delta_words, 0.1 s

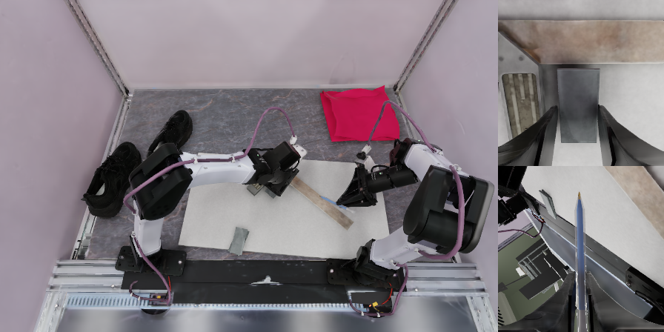R 246 735 300, -77 64 2, 61 75 -25, 9. L 72 808 391, 36 85 37, 73 -1 -69, 37. Camera 851, -2 87 50, 100 3 0

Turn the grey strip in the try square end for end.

R right 0 tipaway 0 close 9 L left 1 down 12 near 2 tipnear 1 tipleft 1 close 15
